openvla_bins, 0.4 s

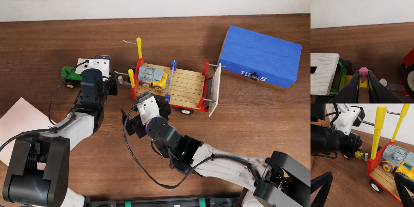R -53 2 779, -51 -61 60, 84 -51 20, 98. L -165 -109 881, 6 -63 77, 100 6 -3, 13. Camera 898, 0 -36 -93

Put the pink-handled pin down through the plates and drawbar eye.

128 128 128 128 128 128 255 127 129 132 128 128 128 16
